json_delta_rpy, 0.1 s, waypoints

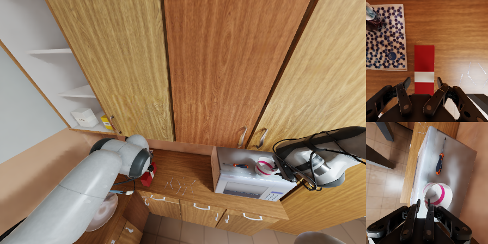R 436 -572 436, 33 2 -94, 94 6 33, 26. L 610 364 127, 10 -2 -99, -17 -99 0, 82. Camera 71 -9 1068, 82 3 -57, 2 -100 -2

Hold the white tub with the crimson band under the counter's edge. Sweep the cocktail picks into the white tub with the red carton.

{"right": {"position": {"x": 3.9, "y": -0.4, "z": -12.1}, "rotation": {"roll": -0.1, "pitch": 0.6, "yaw": 0.0}}, "left": {"position": {"x": 2.9, "y": -0.2, "z": -19.2}, "rotation": {"roll": -0.1, "pitch": -0.2, "yaw": 0.1}, "grip": 0.91}}
